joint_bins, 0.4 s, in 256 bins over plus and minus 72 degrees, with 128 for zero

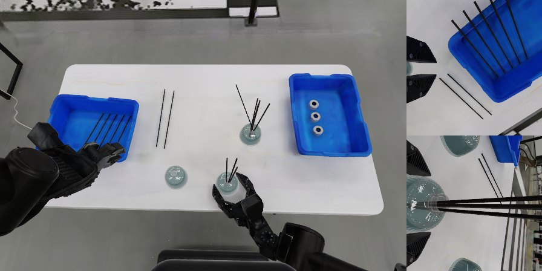R joints -4 -49 65 -115 -34 -1 -35, 344 -43 22, 80 44 -42, 48 -88 0, 80. L joints 20 152 -9 -147 -155 -21 -7, 379 273 183, 47 -12 -88, 65 -63 43, 17. Camera 151 -1 856, 39 4 -92, 3 -100 -3

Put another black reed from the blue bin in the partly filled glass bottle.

128 128 128 128 128 128 128 147 151 147 89 142 89 125 80 42
